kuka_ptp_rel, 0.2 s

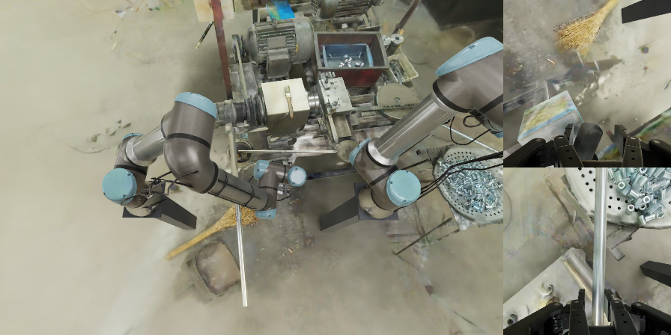R joints 34 -75 121 -136 -90 -116, 375 -823 825, 0 0 -100, -86 51 0, 26. L joints -6 -45 100 -128 -70 -83, 172 -69 669, 37 24 -89, 20 92 34, 56. Camera -237 12 1846, 34 2 -94, 1 -100 -2

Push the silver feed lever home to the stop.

R: PTP_REL {A1 0.70, A2 1.37, A3 -2.19, A4 1.11, A5 0.06, A6 -2.73}
R: GRIP(25.9)
L: PTP_REL {A1 0.02, A2 0.39, A3 -0.99, A4 0.57, A5 0.01, A6 0.02}
L: GRIP(55.5)
